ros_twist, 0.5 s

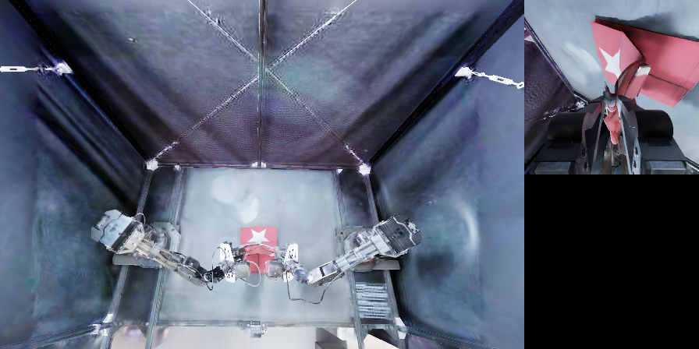R -34 -74 133, 52 55 -66, -82 11 -56, 11. L -37 60 149, 52 -56 -65, 83 15 53, 10. Camera -172 5 1140, 44 -2 -90, 1 -100 3

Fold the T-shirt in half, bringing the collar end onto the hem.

right_twist: {linear: {x: -0.121, y: -0.006, z: -0.169}, angular: {x: 0.08, y: -0.43, z: -0.09}}
right_gripper: {position: 0.000}
left_twist: {linear: {x: -0.126, y: -0.004, z: -0.166}, angular: {x: -0.09, y: -0.42, z: 0.08}}
left_gripper: {position: 0.000}
